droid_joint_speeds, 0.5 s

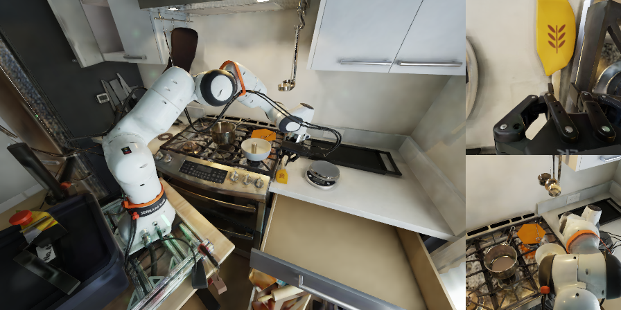R joints -7 51 -16 -80 22 121 -57, 664 -205 37, -7 13 -99, -43 89 15, 31. Camera -74 -518 648, 58 57 -59, 69 -73 -2

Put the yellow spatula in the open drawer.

[-0.01, 0.06, 0.01, 0.03, 0.01, 0.02, -0.01, 0.64]
